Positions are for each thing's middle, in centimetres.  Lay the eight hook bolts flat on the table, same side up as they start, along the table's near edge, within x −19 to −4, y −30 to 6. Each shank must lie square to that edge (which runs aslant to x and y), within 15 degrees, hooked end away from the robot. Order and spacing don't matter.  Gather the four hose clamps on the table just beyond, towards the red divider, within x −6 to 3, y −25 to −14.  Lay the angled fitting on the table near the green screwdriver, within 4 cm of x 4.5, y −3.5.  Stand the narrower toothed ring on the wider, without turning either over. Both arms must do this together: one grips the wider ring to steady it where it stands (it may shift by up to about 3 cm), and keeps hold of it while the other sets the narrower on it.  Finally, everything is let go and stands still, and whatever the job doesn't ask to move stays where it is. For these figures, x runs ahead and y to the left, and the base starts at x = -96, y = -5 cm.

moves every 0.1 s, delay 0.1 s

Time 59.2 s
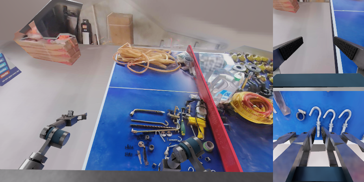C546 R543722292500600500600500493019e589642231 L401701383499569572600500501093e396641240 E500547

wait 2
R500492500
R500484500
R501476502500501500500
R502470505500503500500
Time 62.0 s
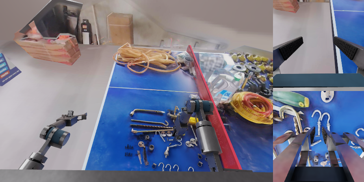C546 R567717344501600500499500400022e576632267 L401701383499569572600500501093e396641240 E500547

R500514500
R500510500
R500506500
R500503500e507501501
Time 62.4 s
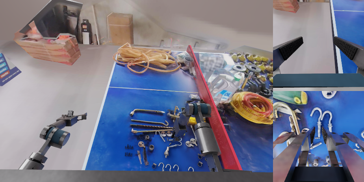C546 R567722344501600500499500400022e577633267 L401701383499569572600500501093e396641240 E500547

R500501500500500500494e507501502
R501501500500500500494
R500500501500500500488
R500500500500500500490
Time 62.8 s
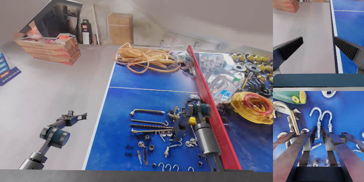C546 R567723344501600500499500400014e578633267 L401701383499569572600500501093e396641240 E500547

R500500500500500500493
hold
hold
R500492500500500500495
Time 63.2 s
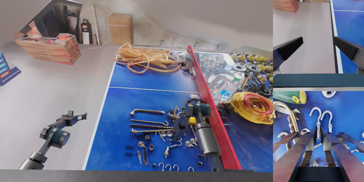C546 R567723344501600500499500400009e578633267 L401701383499569572600500501093e396641240 E500547

R501484500500500500495
R501475499500499500495
R502470497500498500504
R510479485500489500500
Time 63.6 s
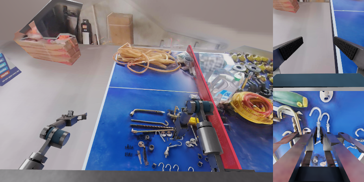C546 R568715343501600500499500400009e579633266 L401701383499569572600500501093e396641239 E500547

R518489474500481500500
R528497459499473500500
R534500452500467500500
R537502448500466500500
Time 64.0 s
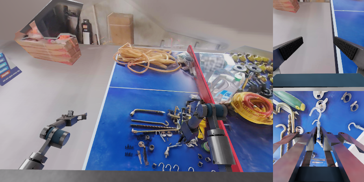C546 R578710328500600501540501408009e590638254 L401701383499569572600500501093e396641240 E500547

R536502448499466500500
R536502448499466500500
R537501448500466500500
R537502447500466499500
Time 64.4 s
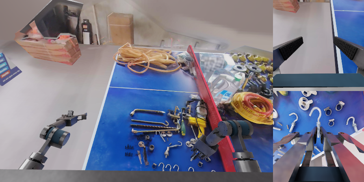C546 R592710307499600500581501441009e610639234 L401701383499569572600500501093e396641240 E500547

R537503447500466499500
R533511453499469499500
R529518458499473499500
R518521473500483500500
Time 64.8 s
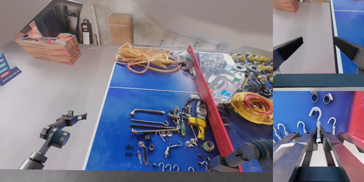C546 R606715287500600500599500485009e627632216 L401701383499569572600500501093e396641240 E500547

R510521485500492500500
R503517495500497500500
R501514498
R500508500
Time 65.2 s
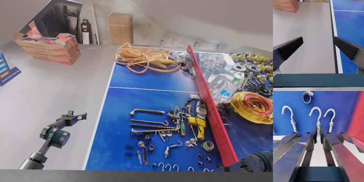C546 R608721284500600500600500492009e632629210 L401701383499569572600500501093e396641240 E500547

R500504500
R499502500500500500514
R500501500500499500513
R500500500500499500509
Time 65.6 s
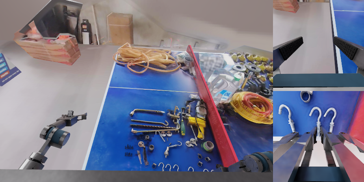C546 R608723284500600500600500492015e631629210 L401701383499569572600500501093e396641240 E500547

hold
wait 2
R500492500
R500483500
R499475502500502500500
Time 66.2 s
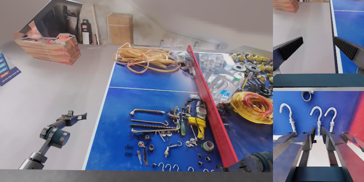C546 R608721283500600499600500493019e631629211 L401701383499569572600500501093e396641240 E500547

R498470503
R489479515500511500500
R480489526500520500500
R468495540500527500505
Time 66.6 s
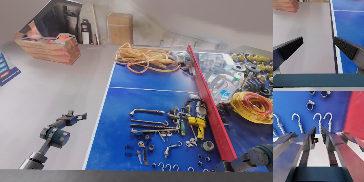C546 R604711289500600500597500476019e626632219 L401701383499569572600500501093e396641240 E500547

R462499547500532500505
R459499550501534501506
R459499550500535501500
R459499550500535500505
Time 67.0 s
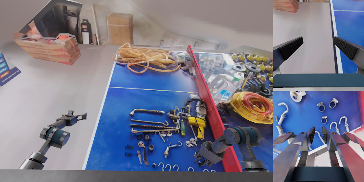C546 R588711309500600499572499431025e606639237 L401701383499569572600500501093e396641240 E500547

R459498551500534500500
R461498547500532500500
R463498545501530500500
R473503532501521500500
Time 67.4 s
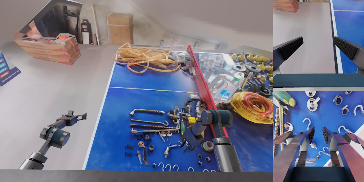C546 R575711327500600499534499406027e589639253 L401701383499569572600500501093e396641239 E500547

R483507520500512500500
R492510508500506500500
R498510503
R500506500
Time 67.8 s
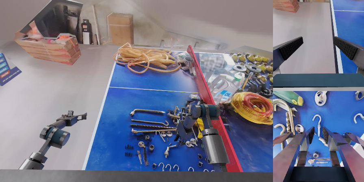C546 R569714334500600500518500402027e581636260 L401701383499569572600500501093e396641240 E500547

hold
hold
hold
R500505499
R500510498500502500500
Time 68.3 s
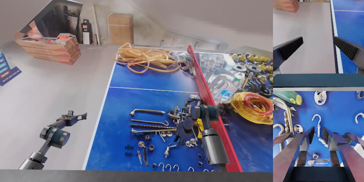C546 R569715334500600500518500402027e581637259 L401701383499569572600500501093e396641240 E500547

R500514499
R500516499
R500513499
R500510500
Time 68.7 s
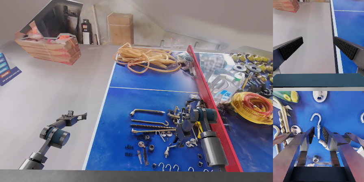C546 R569721334500600500516500401027e581637258 L401701383499569572600500501093e396641240 E500547

R500506500
R500503500
R500501500500500500494
R500500500500500500494
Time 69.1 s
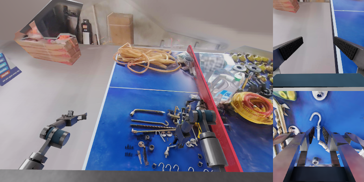C546 R569723334500600500516500401026e581637258 L401701383499569572600500501093e396641240 E500547

R500500500500500500488
R500500500500500500488
R500500500500500500490
hold
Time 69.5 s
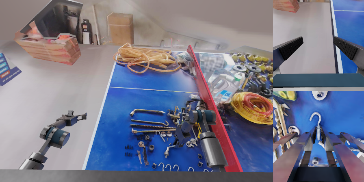C546 R569723334500600500516500401013e581637258 L401701383499569572600500501093e396641240 E500547

hold
R500492500500500500495
R500483500500500500504
R501475499500498500500
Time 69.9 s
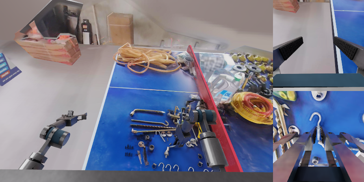C546 R569720333500600499516499401013e582637258 L401701383499569572600500501093e396641240 E500547

R502471497500497500500
R512479483500485500500
R520489469500474500500
R531497452499464500500
